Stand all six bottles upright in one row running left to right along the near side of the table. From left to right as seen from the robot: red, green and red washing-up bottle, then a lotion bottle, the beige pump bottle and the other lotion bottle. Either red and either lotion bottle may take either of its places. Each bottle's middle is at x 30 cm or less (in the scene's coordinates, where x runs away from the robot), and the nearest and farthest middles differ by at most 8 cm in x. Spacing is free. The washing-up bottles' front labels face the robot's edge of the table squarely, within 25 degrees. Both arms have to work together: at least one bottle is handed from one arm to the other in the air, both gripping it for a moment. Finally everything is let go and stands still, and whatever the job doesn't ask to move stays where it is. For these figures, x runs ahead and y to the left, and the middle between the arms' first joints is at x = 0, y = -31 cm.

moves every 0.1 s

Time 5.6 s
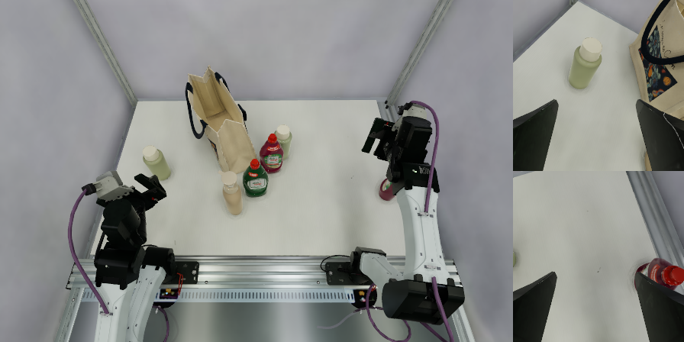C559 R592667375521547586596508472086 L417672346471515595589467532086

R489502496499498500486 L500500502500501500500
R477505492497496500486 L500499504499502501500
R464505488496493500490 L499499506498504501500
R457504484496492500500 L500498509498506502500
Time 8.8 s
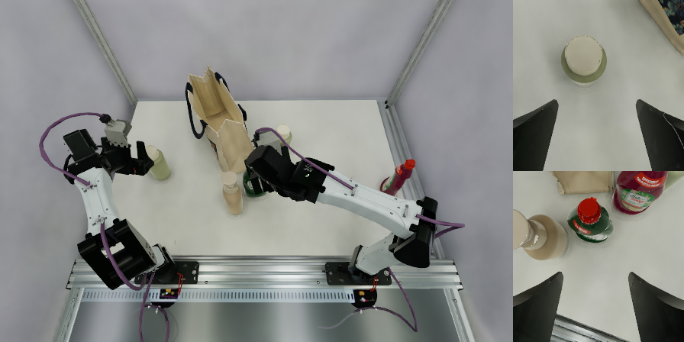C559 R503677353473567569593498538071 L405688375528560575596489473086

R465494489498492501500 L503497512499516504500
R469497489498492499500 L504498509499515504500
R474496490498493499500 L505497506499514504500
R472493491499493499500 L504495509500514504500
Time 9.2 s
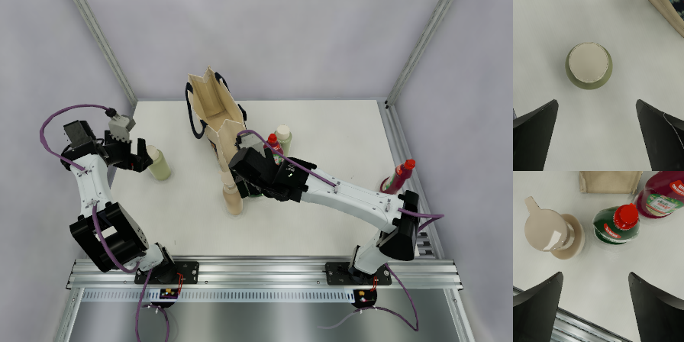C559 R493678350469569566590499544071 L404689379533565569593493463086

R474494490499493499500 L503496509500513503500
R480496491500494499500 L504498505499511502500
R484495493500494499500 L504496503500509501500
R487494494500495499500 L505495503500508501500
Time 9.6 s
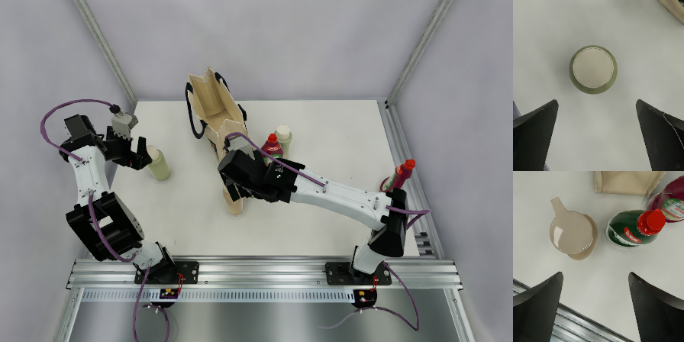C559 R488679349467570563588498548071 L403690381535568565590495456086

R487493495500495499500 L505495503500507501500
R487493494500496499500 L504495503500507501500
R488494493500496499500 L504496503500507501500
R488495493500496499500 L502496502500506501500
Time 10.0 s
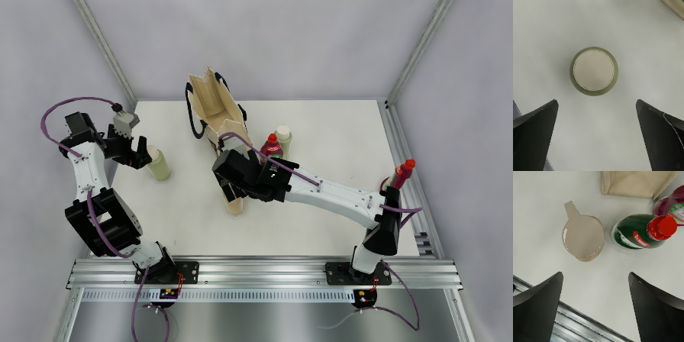C559 R484678348465571562586498550071 L403691382537569562588495453086

R492495495501496499500 L503495502501505501500
R494494496501497500500 L504495501501504500500
R496493497 L504494500501503500500
R496493497 L504494500501503500500
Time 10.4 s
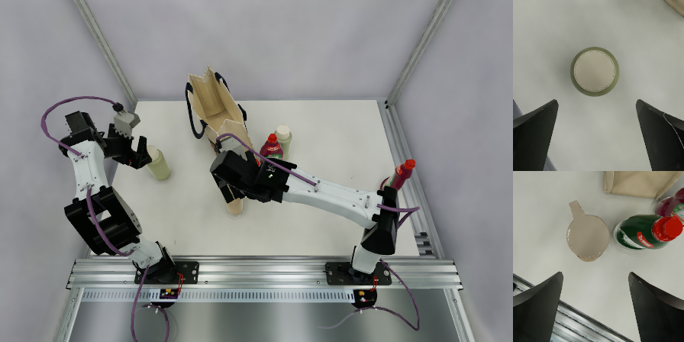C559 R483679347465571561586498551071 L403691382538569561587496451086

R496493497 L504494500501503500500
R496493497 L504494501501503500500
R497493497 L503494501501503500500
R498495498 L503494501
R500498500 L503494501
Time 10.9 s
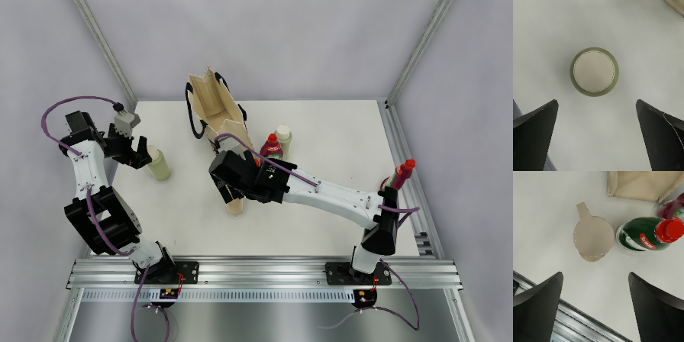C559 R482677347463570561585498553071 L403691382538569561587496451086

L503494500
L503494500
L503494500
L503494501
R497508507497501498500 L503494501
R493516515494502496500 L503495501
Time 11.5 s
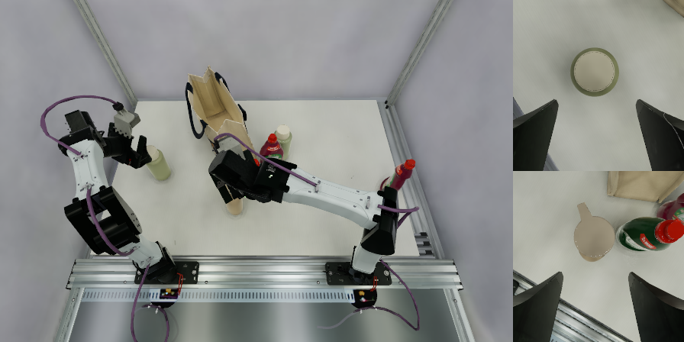C559 R481677347463571561585498553071 L403690382538569561587496450086

R489528522490502495500 L503497500
R489538526487503493500 L503497500
R495536522488502493500 L503497500
R497529515489501494500 L503497500
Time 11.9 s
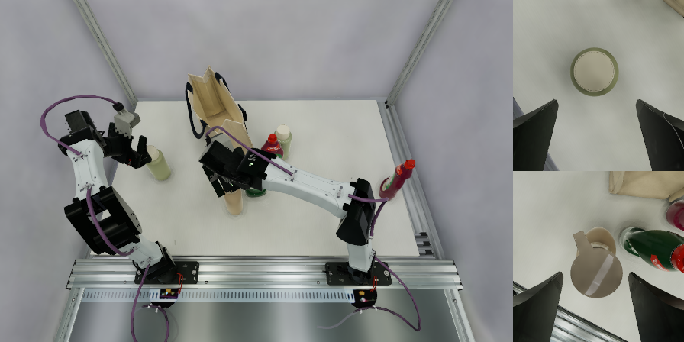C559 R477688354470579554586498551071 L403690382538569561587496450086

R499519507492500496500 L503497500
R500511505494500498500 L503497500
R502507504496500499460 L503497501
R504505504497501499460 L503497501
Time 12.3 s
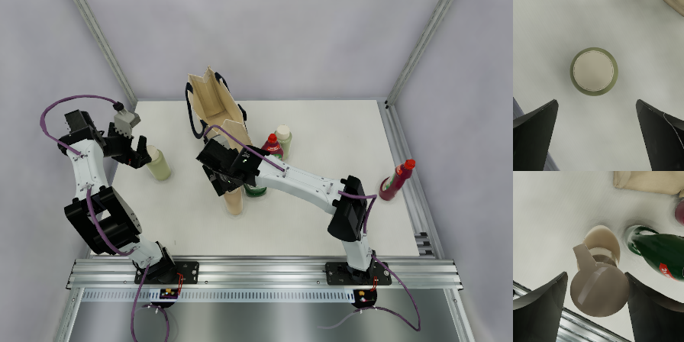C559 R476691355471582549585499552054 L403690382538570561586497450086

R504504505498501499460 L503498501
R503504504499501499460 L502499500
R503504504499501499460 L502499500
R503504504499501499460 L502499501
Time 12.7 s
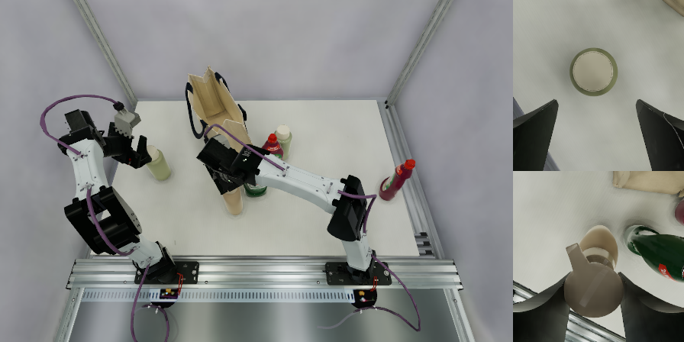C559 R476691355471582549585499552047 L403690382538570561586497449086

R503505505 L502499501
R502505505 L502499501
R500490507501501502490 L502498501
R497475509503502505490 L502498501
R498456505504503507490 L502499501
R500436501506504509490 L502499501
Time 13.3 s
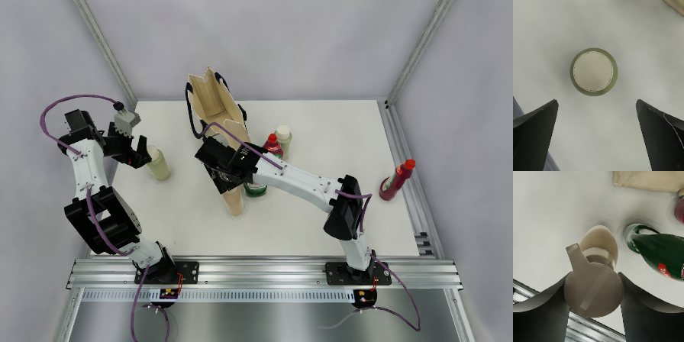C559 R476689355472584547585498552047 L403690382538570561586497449086

R512438493507508510490 L502499501
R525448487507512510490 L502499501
R535466479507514507490 L502499501
R547472479506516505490 L502499501
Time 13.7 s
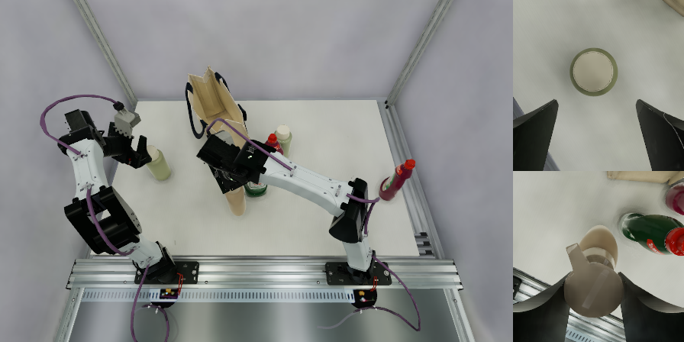C559 R481683350475583549588498548047 L403690382538570561586497449086

R551471487507518507490 L502499500
R552470497508520509490 L502499500
R540470505509518509490
R541473507509518508490
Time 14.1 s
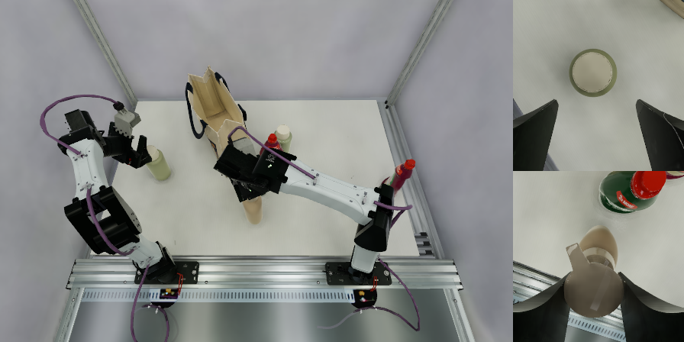C559 R494681344481584551592497538047 L403690382539569561586496449086

R542478508509518507490
R550483508508519506490
R544481509508517506490
R546480512509518506490
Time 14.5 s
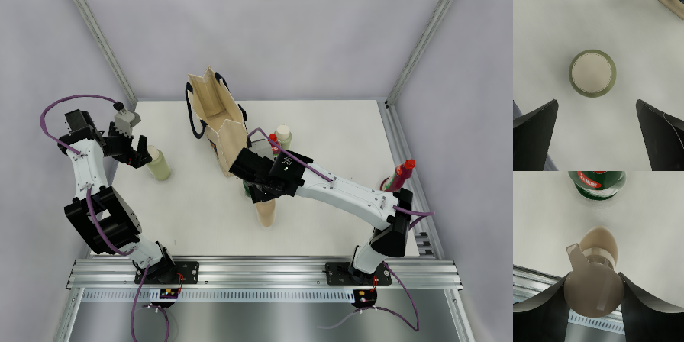C559 R505681342487584553596497528047 L404690382539569561586496449086

R547481512509519506490
R553485511509520505490
R545485510509517504490
R547485510509517503490
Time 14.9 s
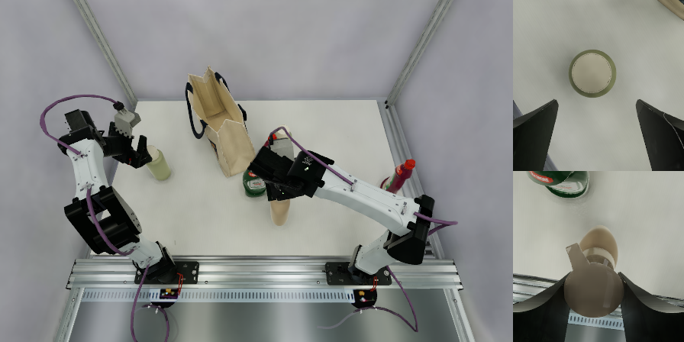C559 R517680343493584555599497516047 L404690382539569561586496449086

R549487510509518503490
R554490511508520503490
R548489510508518502490
R549489509508517501490
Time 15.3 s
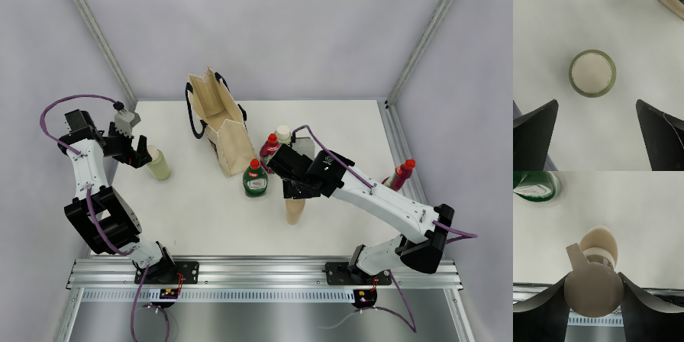C559 R529680343500583555600498503047 L404690382539569561586496449086

R549490508509518501490
R555493508508519501490
R548492508508517500490
R549492506507516500490
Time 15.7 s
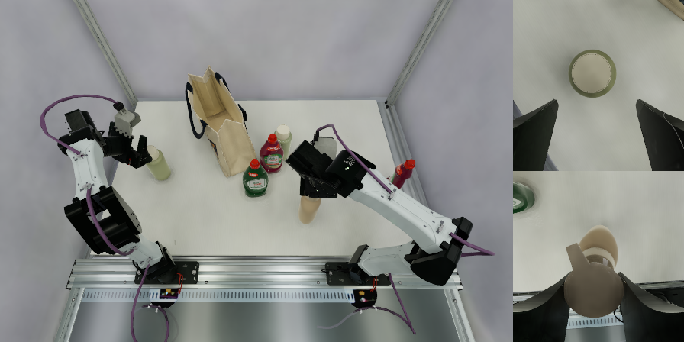C559 R541679344507583555599498490047 L404690382539569561586496449086

R549494505506515499490
R554497504505516499490
R545496503505513499490
R544496501504512499490
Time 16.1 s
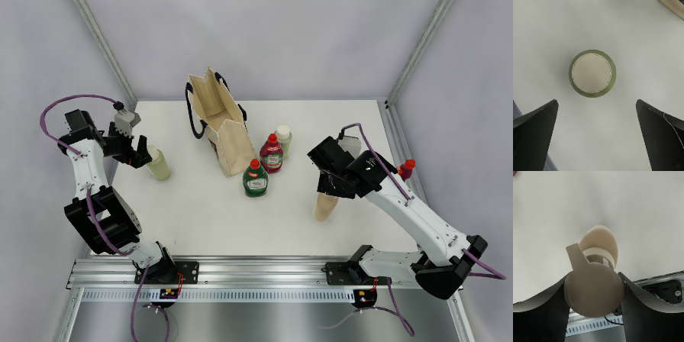C559 R554679344515582554597498476047 L404690382539569561586496449086

R540497501504512500490
R539498503504512501490
R537498502505511500490
R524497502505507500490
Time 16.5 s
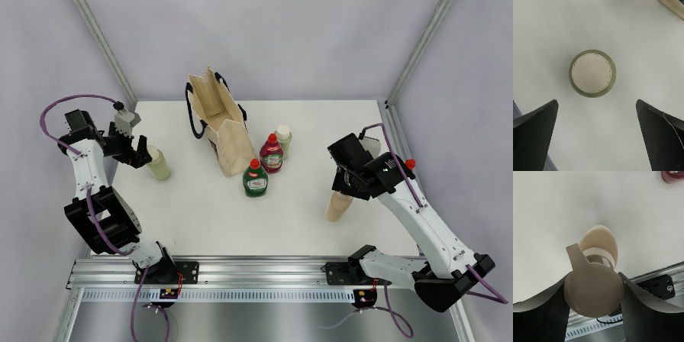C559 R565679344521583552593499465047 L404690382539569561586496449086

R518497504505505500490
R516497506505505501490
R517497507506506501490
R517496508507506501490
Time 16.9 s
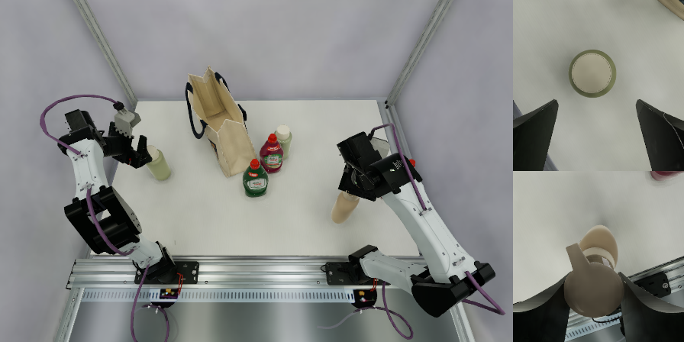C559 R569679343523584550592498460047 L404690382539569561586496449086

R513494508508505501490
R511494510508504501490
R507496508506503500490
R504499506504501499490
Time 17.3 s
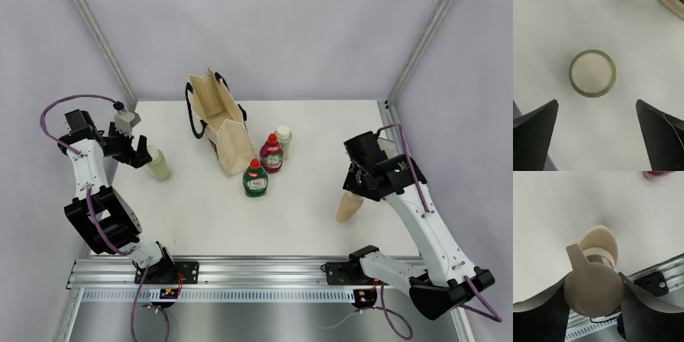C559 R572679343524584549591498458047 L404690382539569561586496449086

R502499505504501499490
R503499505505501499490
R504499506505502499490
R504499506505502499490
R504498506505502499490
R504498506505502499490
R504498506505502499490
R504498506505502499490
R504498506505502499490
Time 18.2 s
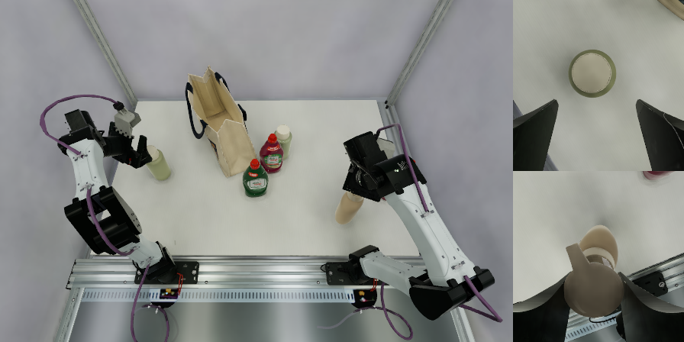C559 R572680343525584549591498458047 L404689382539569561586496449086

R504497506505502500490
R503496506505502500490
R502495506505501500490
R502496505504501499490
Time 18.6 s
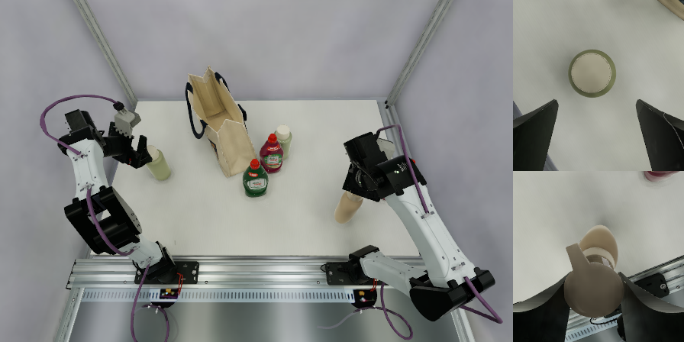C559 R572680344524583550591498459047 L404690382539569561586496449086

R503497504504501499490
R503497504503501499490
R503497504503502499490
R503496504503502499490
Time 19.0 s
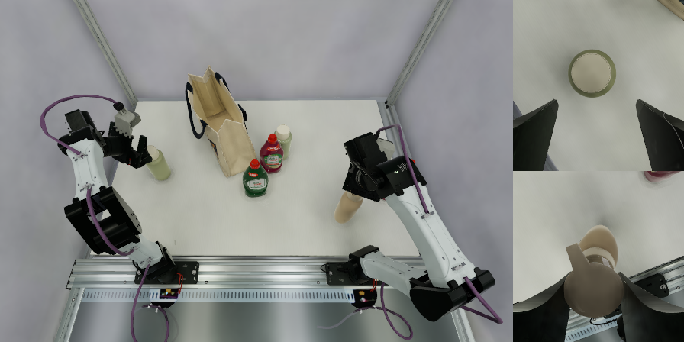C559 R572680344524583550591498459047 L404690382539569561586496449086

R503496504503502499490
R503496504503502499490
R503496504503502499490
R503496504503502499490
R503496504503502499490
R511499506505505500490
R520501508507508501490
R526510508507509501490
R525517507507508501490
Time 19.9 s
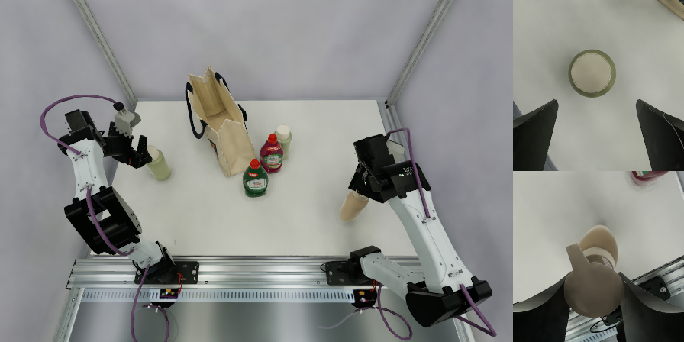C559 R579682344529581550587500450047 L404690382539569561586496449086

R513520507505503501490
R503520509505500502490
R496514511505498502490
R494511512506498503490
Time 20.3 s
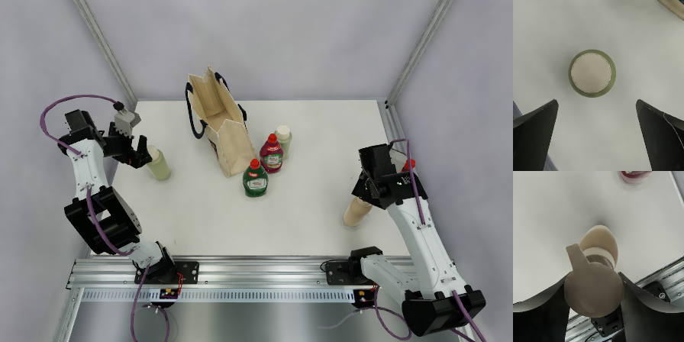C559 R582690343532581549585498447047 L404690382539569561586496449086

R494513506502498503490
R494517499498498503490
R495514498497498503539
R495515498496499503539
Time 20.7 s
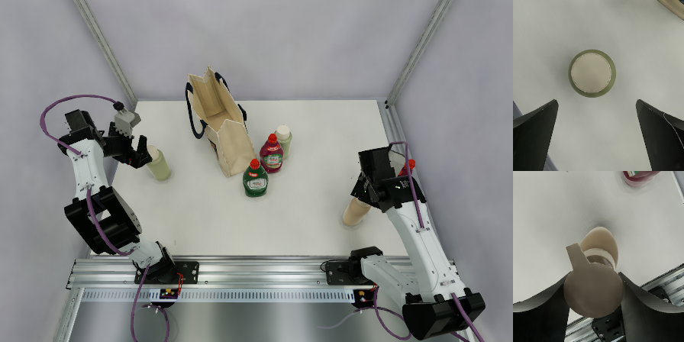C559 R582691344532580551585500448065 L404690382539569561586496449086

R494515498495499503536
R494514495494499503500
R494505490496500501500
R495496486498501499500
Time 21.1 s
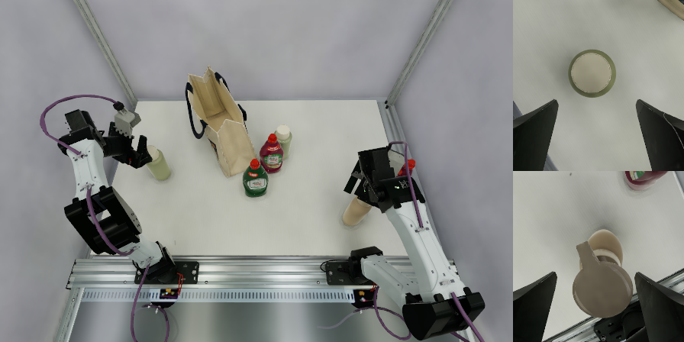C559 R582691345531579553586501448085 L404690382539569561586496449086

R493481480502501496500
R493468474505502494500
R495462473506504492500
R500466472505506491500
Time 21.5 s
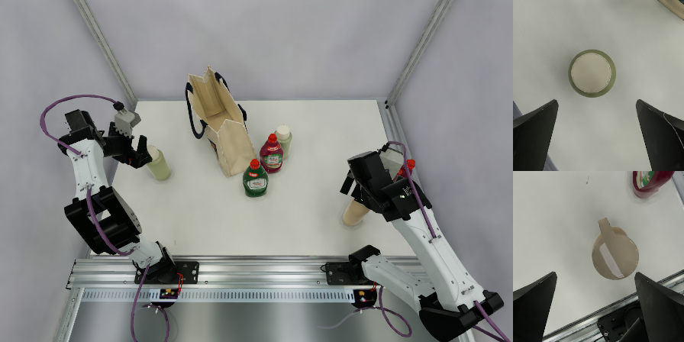C559 R576680342531571563588504453085 L404690382539569561586496449086

R506479474502508491500
R510486476500508491500
R513496482497508491500
R513500486496507493500
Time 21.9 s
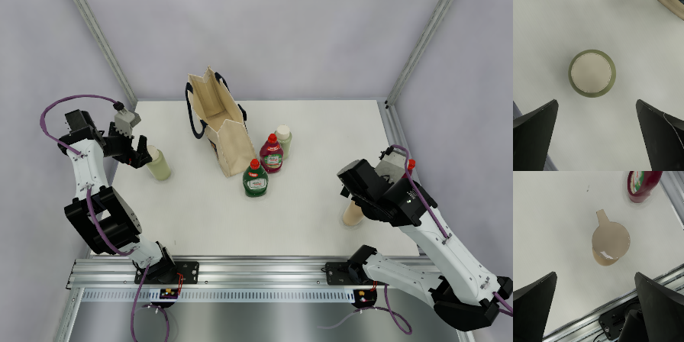C559 R575674338535566567587504451085 L404690382539569561586496449086

R512503489495506494500
R510504491495504495500
R507503492495502495500
R506503492495501495500
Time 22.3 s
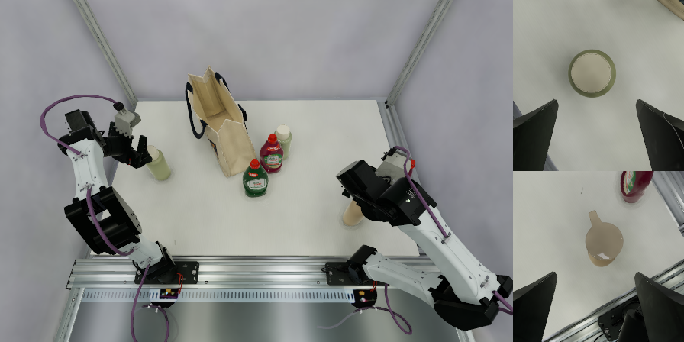C559 R576674337538565566585503448085 L404690382539569561586496449086

R506504492495501495500
R506504492494501496500
R506504492494501496500
R506504492494501496500
R505504492494501496500
R506504492494501496500
R506504492494501496500
R506504492494501496500
R506504492494501496500
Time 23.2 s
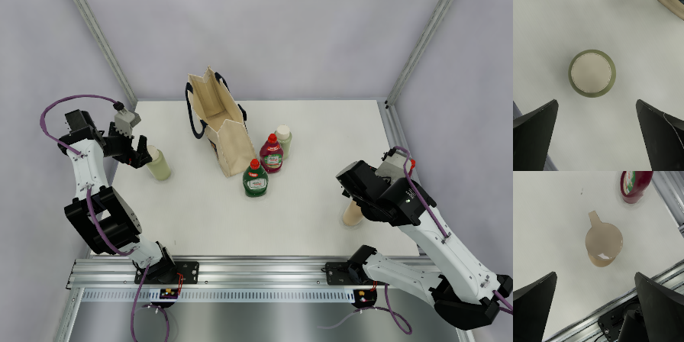C559 R577674337538565566585503448085 L404690382539569561586496449086

R506504492494501496500 L500508506499498501500
R505504493495501496500 L501516512498496503500
R504503495496501497500 L501524519498495504500
R502502496497501498500 L499529524498494505500
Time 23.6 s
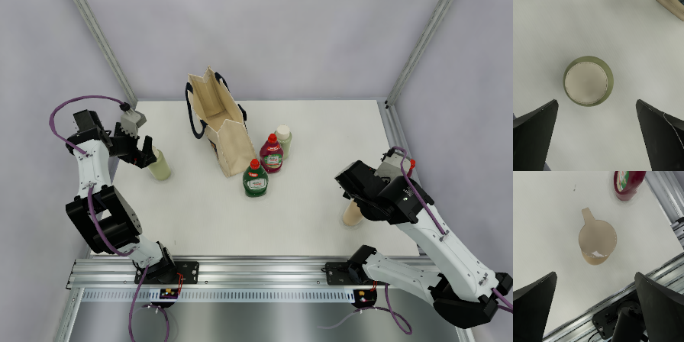C559 R578675336540566563585499447085 L407693385539570560586497449086

R501501497 L495527523498494505500
R501500498 L493526520498494505500
L492522515498495504500
L493517512498495504500
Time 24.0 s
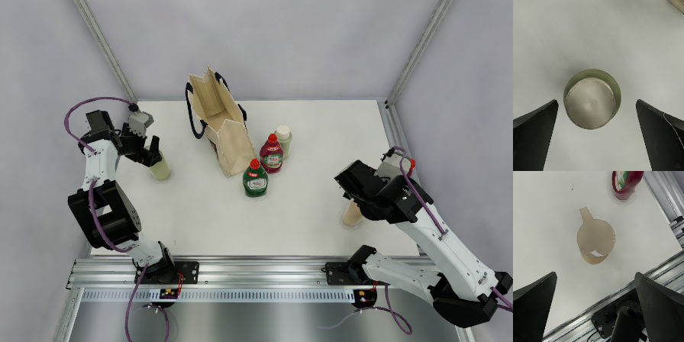C559 R578675336541567563585498447085 L408699389536571561587499451086

L493513509498496503460
L493511507498496502460
L493511504498497502460
L494511503498497501460
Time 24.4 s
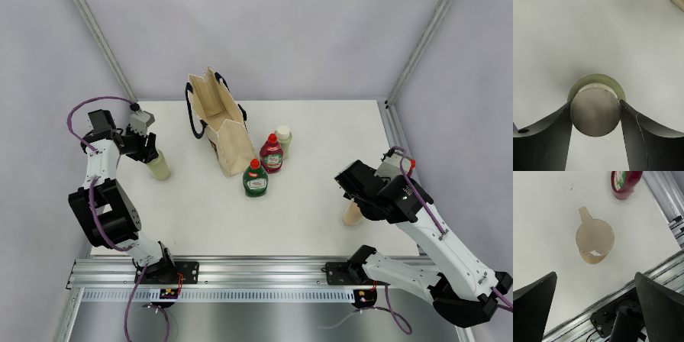C559 R578675335541567562585497447085 L407700390534571561587500451049

L494511503498497501460
L494511503498498501460
L495512503497498501490
L495512503497498502490
L494497506500498502490
L494482509504499502490
L494482509504499502490
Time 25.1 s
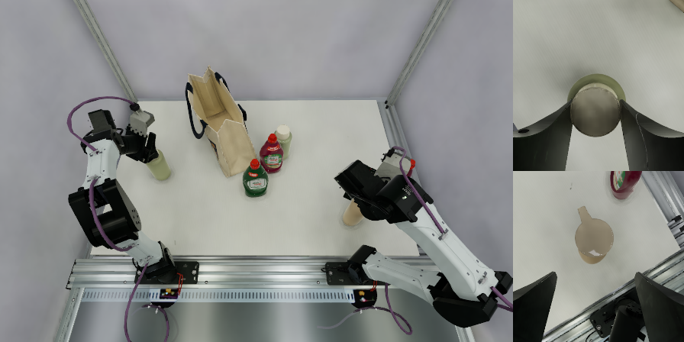C559 R578675335541567562585497447085 L407700390534571561588499452049

L497468507504499503490
L498454507506499503490
L500441507508499503490
L512447501509499503490
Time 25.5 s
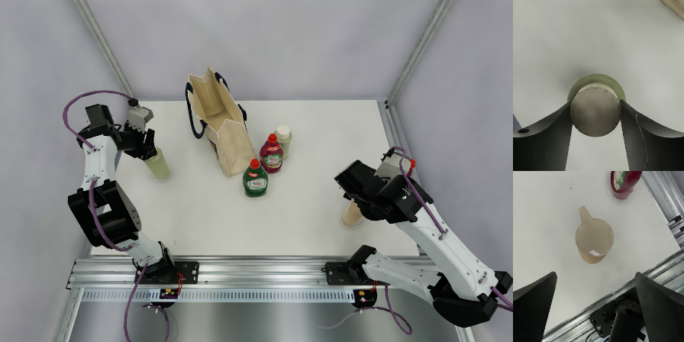C559 R578675335541567562585497447085 L408694390534572561588499452049

L524457492510499503490
L535468483509499503490
L528476486508498502490
L525480489507497501490
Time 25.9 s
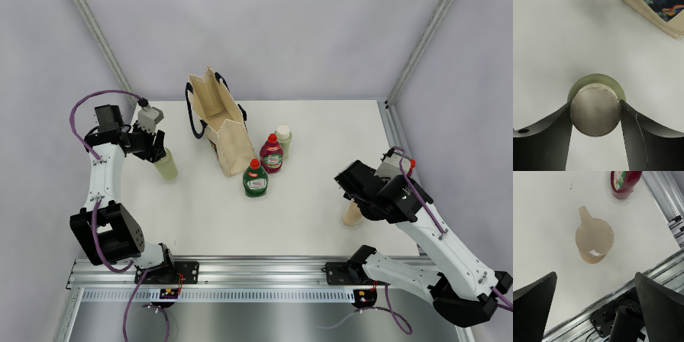C559 R578675335541567562585497447085 L420688383535571561586501449049

L523482493507495501490
L527484490508495501490
L522481494509496502490
L523476496511496501490
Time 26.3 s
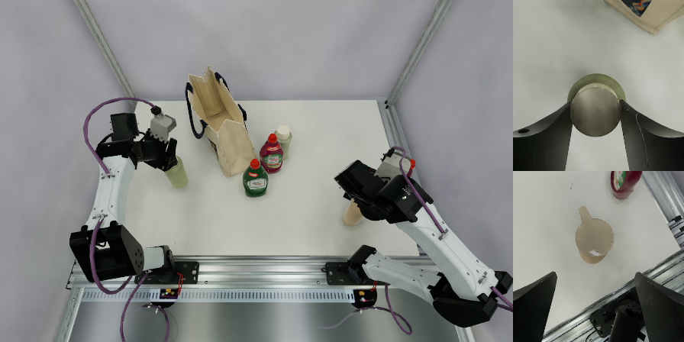C559 R578675335541567562585497447085 L430689376536572560586499449049

L523474499512495501490
L528478496511494501490
L524479499510495500490
L524477500511494499490
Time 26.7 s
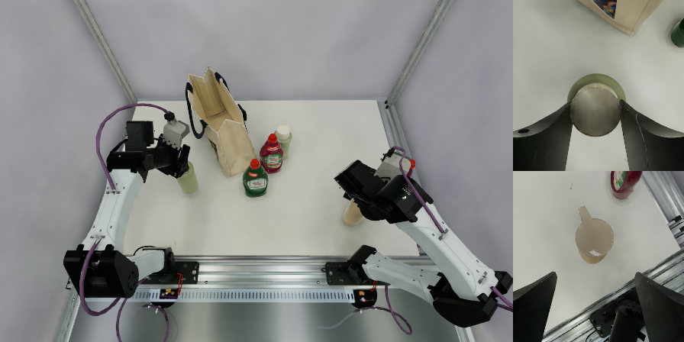C559 R578675335541567562585497447085 L440687369537571560585500448049

L524477502511493498490
L529478499511492498490
L525477502511493498490
L525475504512492497490
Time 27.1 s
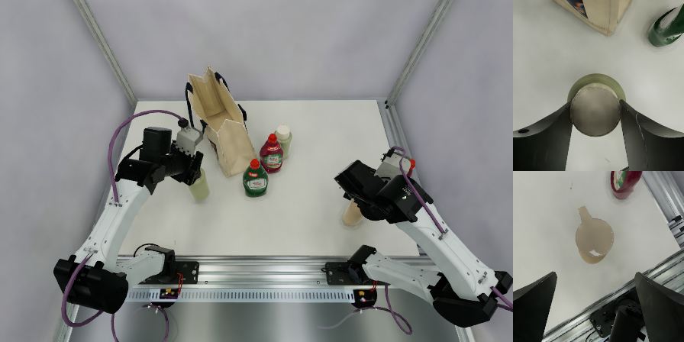C559 R578675335541567562585497447085 L451687363538571559585499447049

L526475506512491496490
L531476504512490496490
L527475507511491495490
L528471510512490494490
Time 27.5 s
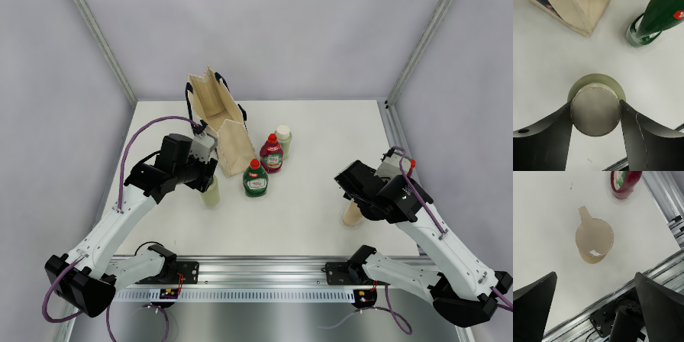C559 R578675335541567562585497447085 L461687357538572558584499446049

L529469512512489493490
L536466512513489493490
L533465515513490491490
R501501501500500501500 L535463516513490490490
